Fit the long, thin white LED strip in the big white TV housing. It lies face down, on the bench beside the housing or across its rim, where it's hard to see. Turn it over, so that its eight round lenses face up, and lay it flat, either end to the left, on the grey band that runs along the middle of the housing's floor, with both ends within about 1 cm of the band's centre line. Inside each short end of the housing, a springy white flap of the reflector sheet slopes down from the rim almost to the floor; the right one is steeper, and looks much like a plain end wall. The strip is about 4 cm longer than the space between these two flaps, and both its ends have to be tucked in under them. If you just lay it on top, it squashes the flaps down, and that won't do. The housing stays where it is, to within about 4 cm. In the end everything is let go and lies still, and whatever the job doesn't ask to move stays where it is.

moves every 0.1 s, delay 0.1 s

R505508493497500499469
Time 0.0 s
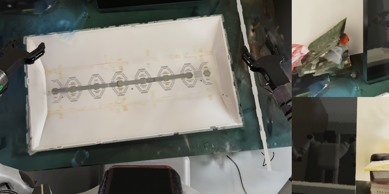C580 R579670320473530592596502527066e572657201 L418668321522558579597497475066e420655223

R510517486493501499470
R514522482488502497480
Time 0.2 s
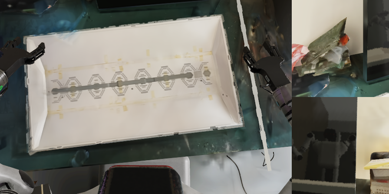C580 R580671318474533591596502527048e572656200 L418668321522558579597497475066e420655223

R515522481484502496495e526488488
R515521481482502495500e532486491
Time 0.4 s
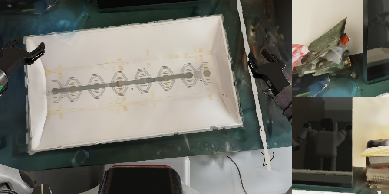C580 R582676315475542588597504525036e575655199 L418668321522558579597497475066e420655223

R519521480482502493500
R516521480483502494500
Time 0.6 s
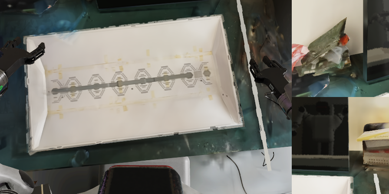C580 R585680311479553582597505522036e581652197 L418668321522558579597497475066e420655223

R514521481483501495500
R514521481483501495500
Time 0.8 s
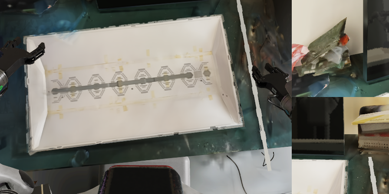C580 R588685307482564575598505520036e586650198 L418668321522558579597497475066e420655223

R515520482483502495500
R515520482482502495500
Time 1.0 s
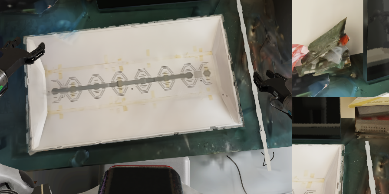C580 R591689303485573566598505518036e590648200 L418668321522558579597497475066e420655223

R515519483482501495500
R514519484483501495500
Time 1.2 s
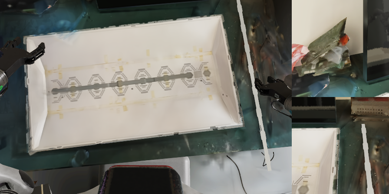C580 R594694299488582556599504516036e594646204 L418668321522558579597497475066e420655223

R513519484483502495500
R512519485483502495500
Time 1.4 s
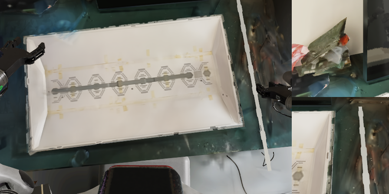C580 R596698295491588546599503514036e597644209 L418668321522558579597497475066e420655223

R512516487484501496500
R508509493490501497500
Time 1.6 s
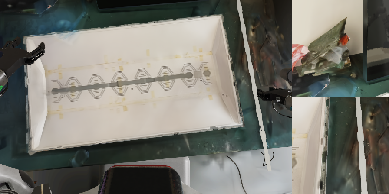C580 R599702292494594535599502512036e599642213 L418668321522558579597497475066e420655223

R506508496494501498500
R504510495496500499500
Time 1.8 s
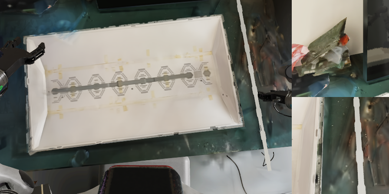C580 R600704290496596529599501511036e600641217 L418668321522558579597497475066e420655223

R505510494496500499500
R504508495497501499500
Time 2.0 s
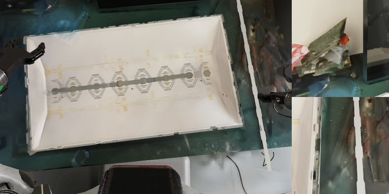C580 R601706289496596526599501511036e600641217 L418668321522558579597497475066e420655223

R503507497498501499500
R502507497498500499500
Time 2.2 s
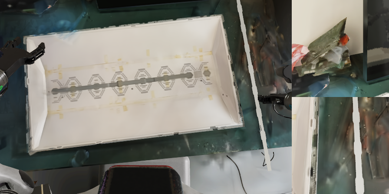C580 R602708288497597524599500510036e600641218 L418668321522558579597497475066e420655223

R502507497497500500500
R502506498
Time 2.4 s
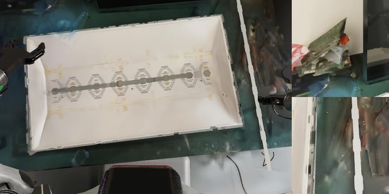C580 R602709287497597522599500510036e600641218 L418668321522558579597497475066e420655223

R502504499499500499500
R501502499
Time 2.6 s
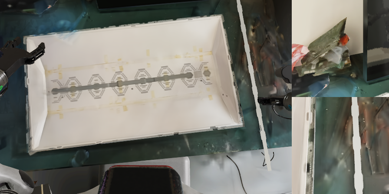C580 R603710287497598521599500510036e600641219 L418668321522558579597497475066e420655223

hold
hold
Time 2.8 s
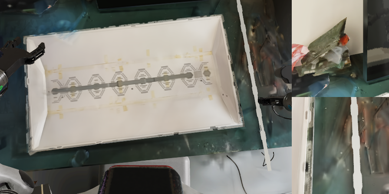C580 R603710287498598521599500510036e600641219 L418668321522558579597497475066e420655223

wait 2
R497512500
R495521501
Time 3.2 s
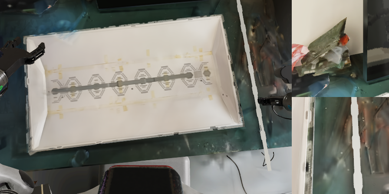C580 R603711287498598521599500510036e599642218 L418668321522558579597497475066e420655223

R494523499
R495518500
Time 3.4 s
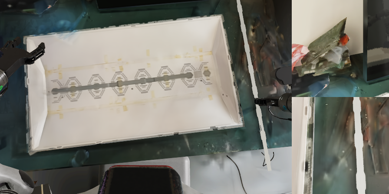C580 R602716287498598521599500510036e598643218 L418668321522558579597497475066e420655223

R497512500
R498510500
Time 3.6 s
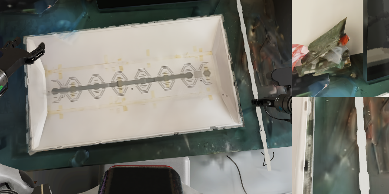C580 R601719287498598521599500510036e597644218 L418668321522558579597497475066e420655223

R500509500
R500509499
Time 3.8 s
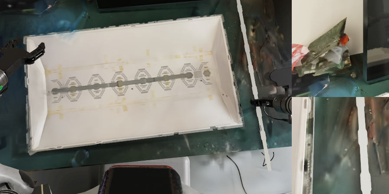C580 R601721287498598521599500510036e596645218 L418668321522558579597497475066e420655223

R500508500
R500508500
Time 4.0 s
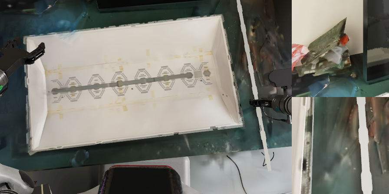C580 R601722287498598521599500510036e595645217 L418668321522558579597497475066e420655223

R500508500
R500507500
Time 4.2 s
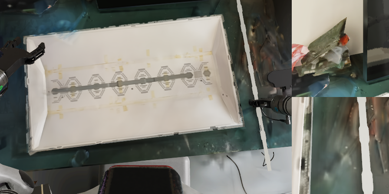C580 R601724287498598521600500510036e595646217 L418668321522558579597497475066e420655223

R499504500
R499503500
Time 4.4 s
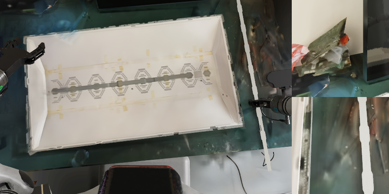C580 R601724287498598521599500510036e595646217 L418668321522558579597497475066e420655223

R500503500
R500503500
R500503500
R500503500
R500503500
R500503500
R500503500
R500503500
R500503500
R500503499
R500503499
R500503500499500500489
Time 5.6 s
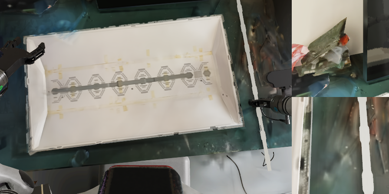C580 R601724287498598521599500510035e595646218 L418668321522558579597497475066e420655223

R500503500499500500489
R501503499500500500482
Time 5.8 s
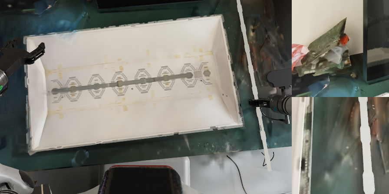C580 R600724287498598521599500510029e595646218 L418668321522558579597497475066e420655223

R501503498500501500487
R501502497499501500478 Le493498494
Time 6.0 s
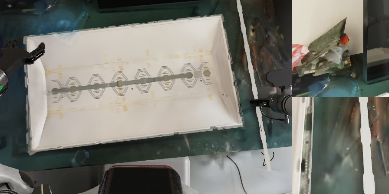C580 R600725288498598521599500510018e595646218 L418668321522558579597497475066e420655223

R501501498499500500484 Le493498494
R501501498499500500487 L498500499
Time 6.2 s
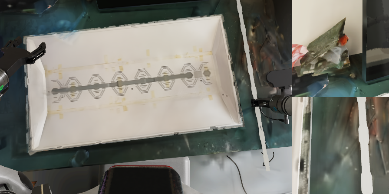C580 R600725287498598521600500510013e594646218 L419668321522558578597497475066e419655222

R500501498499500500487
R500501498500500500487
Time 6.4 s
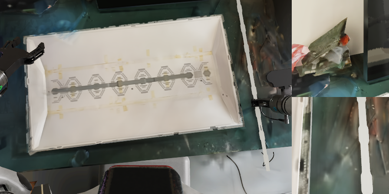C580 R600725287498598521600500510013e595646218 L418668321522558579597497475066e419655222

R498490490 L506492500499501499471
R495479482500500501490 L511484501499502499471
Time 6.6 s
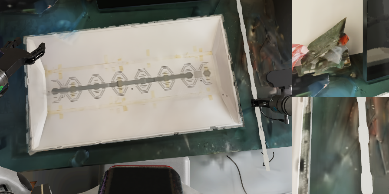C580 R600724287498598521600500510013e595646217 L418667321522558578597497475061e418655222

R492472480502500504490 L515481501498505499480
R491471479503500505490 L516484499497506497495
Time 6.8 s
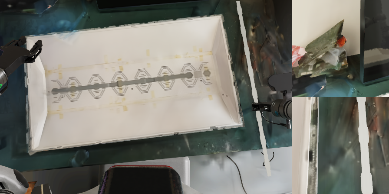C580 R599720283496598522599502510013e595646213 L421664321524559577596495473040e416653224

R490472478503501506490 L515484499497507497500
R494483487502500504490 L509491500498504498500
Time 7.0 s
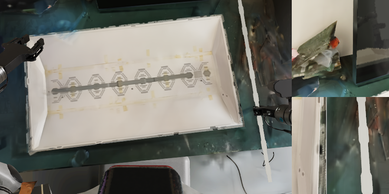C580 R597714278493597524599505510013e596645208 L424661321529560575595492469038e414651227

R491483488503500506490 L510491500497505498500
R484476486506501511490 L515490498495507496500e484486513
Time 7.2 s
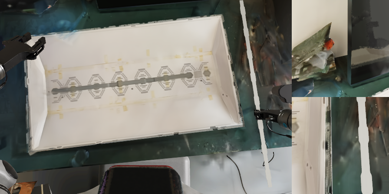C580 R595711276489596525599508510013e596644204 L426659321532561573594490466038e411649230

R486477485505501511490 L514487499497507497500
R484478485505501511490 L516488498496507497500
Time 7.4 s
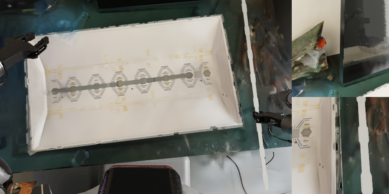C580 R592706273482594529598516509013e596643200 L429657321538562569592486462038e409647233

R479475488508500514490 L521486497495508495500
R484483490506501511490 L516488498497507497500
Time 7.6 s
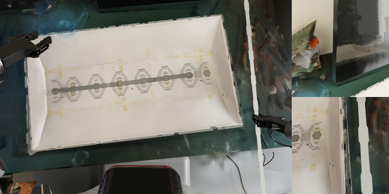C580 R589701270475591533597523510013e595643196 L433654320543563565589482458038e407644236

R481483492505502511490 L517489497496507497500
R474477494507501514490 L523488496495508495500
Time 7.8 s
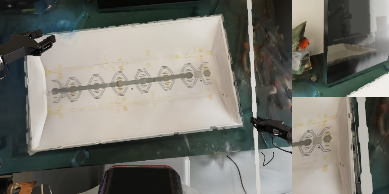C580 R585698268468587537595531510013e594642191 L436652319547563561587479455038e405642239

R481483496506500510490 L518490498497506497500
R481485497506501511490 L519491497496507497500
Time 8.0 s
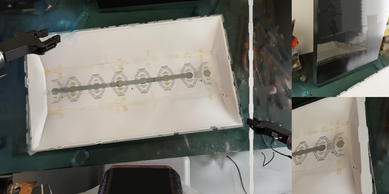C580 R581694267461582541592538511013e592643189 L441650319552563557583475451038e405639242

R474480498508501515490 L525489495494509495500
R480485498505501511490 L519491497497506497500
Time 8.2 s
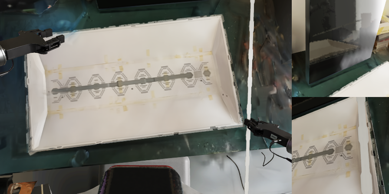C580 R577691267454577545588545513013e590643187 L445648318557564552580471448038e405638245

R479486501505501511490 L519492496497506497500e495490506
R472481503508501514490 L527491494494508495500e495487510
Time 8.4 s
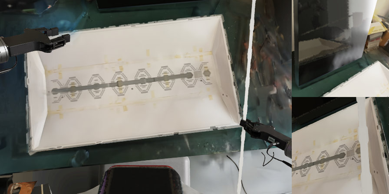C580 R573688266449572548585551514013e587644185 L449646317561564548577468445038e405635247

R480486501506501510490 L518491498497506497500
R480487503506501510490 L519491497497506497500
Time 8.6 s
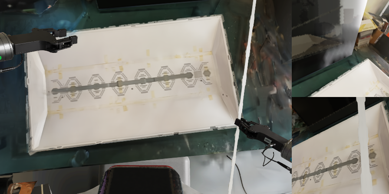C580 R567685266443564551580558516013e584645184 L454644316565563542573463442038e404633249

R473483506508501514490 L527491495495508495500
R478486504505501511490 L522493495496506497500
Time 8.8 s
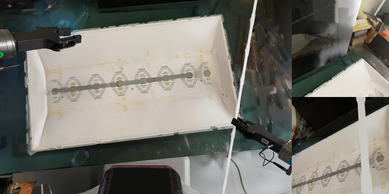C580 R563682267439558554576563518013e582646183 L458643316569562537569460440038e405632251

R478487505505501511490 L522494495496506497500
R472484508508500514490 L528493493495509495500e503490510
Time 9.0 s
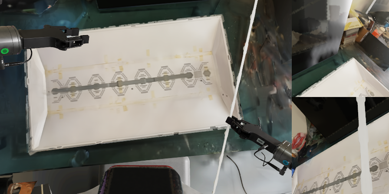C580 R559680268435551557571568519013e578648183 L462641315571562533566457438038e406630254

R478487506506500511490 L522494495496507496500e500492506
R479487507506501511490 L520493497496505497500
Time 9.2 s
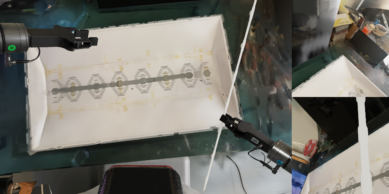C580 R554677269431542559564573523013e575649183 L468640313575560526560453436038e407628256

R473484510508501514490e483504497 L528493494495507496500
R479488508506501511490e491500494 L522495495497506496500
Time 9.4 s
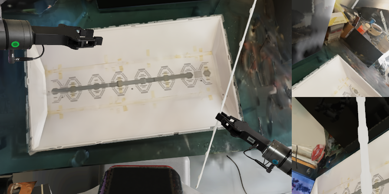C580 R549675271428534561559577526013e572650183 L472639313578559521557449435038e408627258

R482488509506502511490 L523497494496507496500
R476485511508502514490 L530496493494508495500
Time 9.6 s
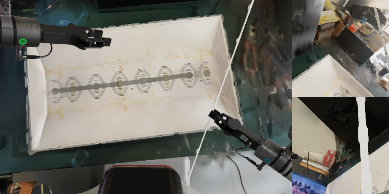C580 R545673272426526562553580529013e569651183 L477638311580558516552446434038e411626260

R481488508505501511490 L523496494496506497500
R481487509506501511490e496500498 L523496494496506497500
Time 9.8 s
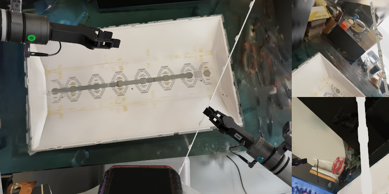C580 R540671274425517564546583532013e566652183 L482637310583556510547443433038e413625262

R476484512508501514490e494501499 L530496493495508495500
R486490508504501510490 L523498494496506496500
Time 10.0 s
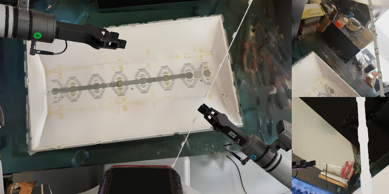C580 R536668276424507565539585536013e565652183 L487636309584554505542440433038e416624264

R486488510505502511490 L523498495496506496500
R479484512509502515490 L530498493494508495500e514492510
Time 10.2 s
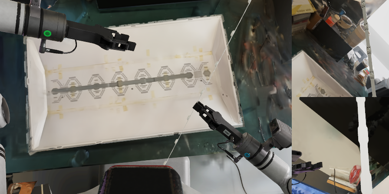C580 R533667277424500566533586538013e563653184 L491636308586551499538437432038e419624266

R474481513510501518490e492506510 L537498491493510494500e519490512
R476480513509501518490e497505511 L535498492494510494500
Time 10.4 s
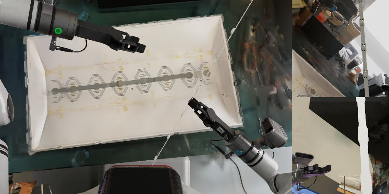C580 R528664279426487566524587543013e560654187 L498635306587548491531432433038e422622268

R483483513508502517490 L536499491494509495500
R483481512509502517490 L537500490494508495500
